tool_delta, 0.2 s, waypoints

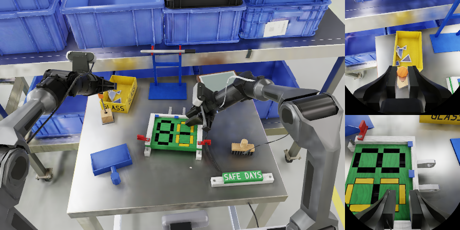R 42 692 598, -70 71 8, 9 -2 100, 19. L -241 576 642, 8 69 72, 99 0 -11, 16. Camera 736, -1 75 67, 100 2 0

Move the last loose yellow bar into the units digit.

R500500500500500500501 L500500500500500500484
